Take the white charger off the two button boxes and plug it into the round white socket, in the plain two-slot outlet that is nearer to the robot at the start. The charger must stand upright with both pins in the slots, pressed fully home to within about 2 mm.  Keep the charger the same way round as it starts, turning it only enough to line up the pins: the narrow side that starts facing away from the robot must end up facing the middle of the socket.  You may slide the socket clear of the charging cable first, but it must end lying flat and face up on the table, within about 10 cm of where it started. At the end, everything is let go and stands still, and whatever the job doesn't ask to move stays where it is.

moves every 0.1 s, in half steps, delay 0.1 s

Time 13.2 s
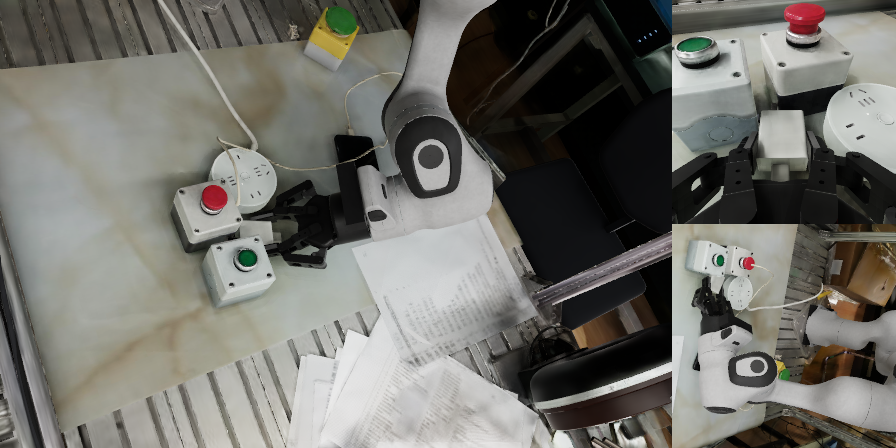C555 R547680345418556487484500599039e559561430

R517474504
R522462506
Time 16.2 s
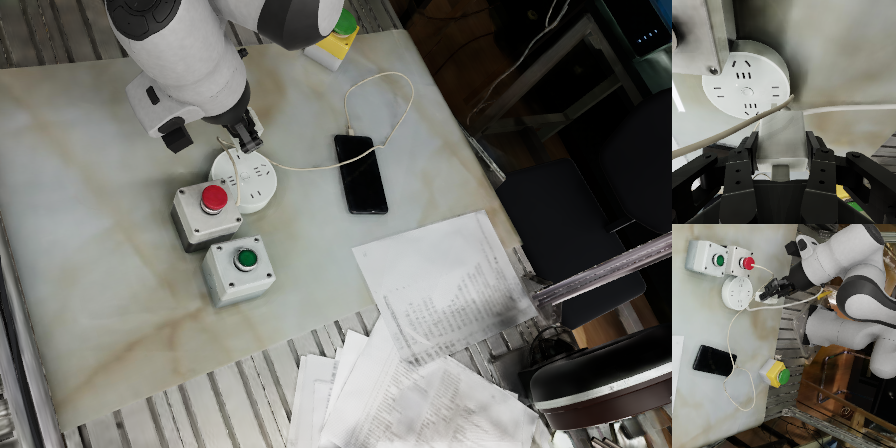C555 R534660376546583531445500584039e508523442

R500512496
R504508498
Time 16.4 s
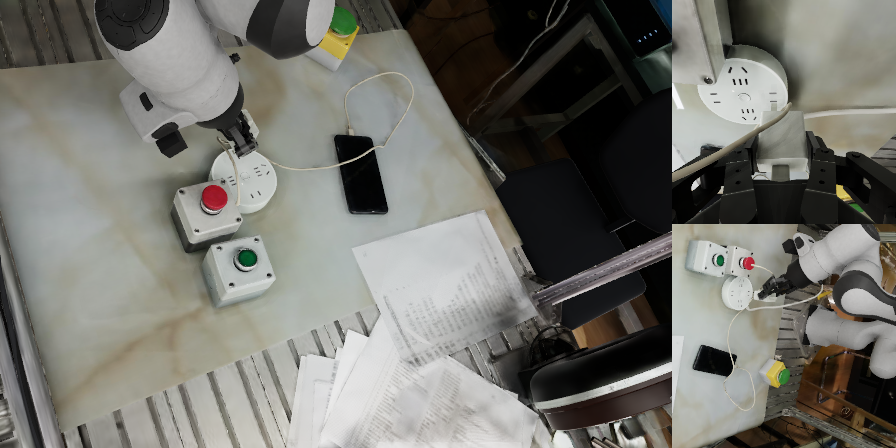C555 R533661375547583531445500583039e508524440

R504510498
R504510498
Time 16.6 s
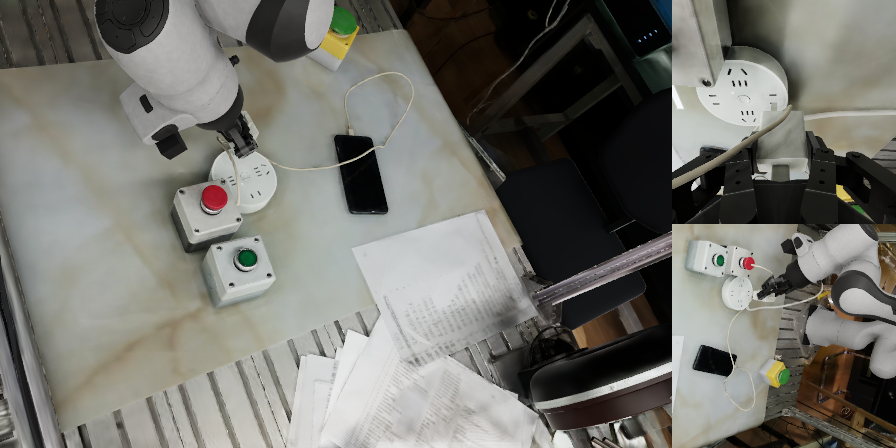C555 R533662376547583531445500583039e508525440

R503506497
R503502497
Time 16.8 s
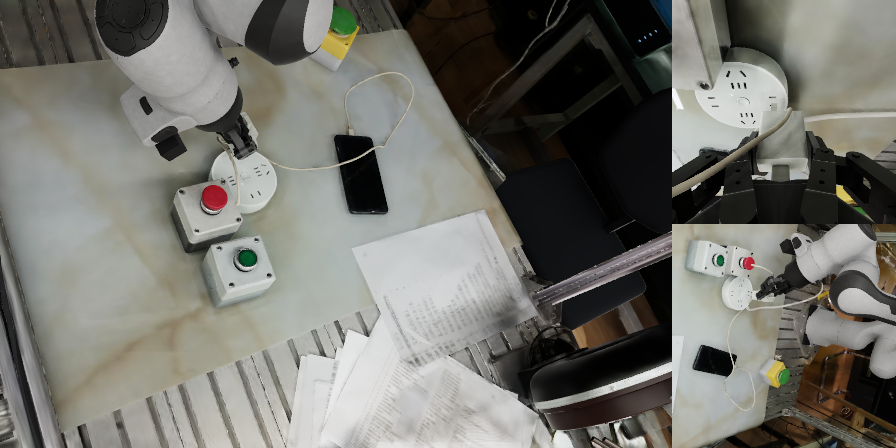C555 R533663376547583531445500583039e508525439

R503498497
hold
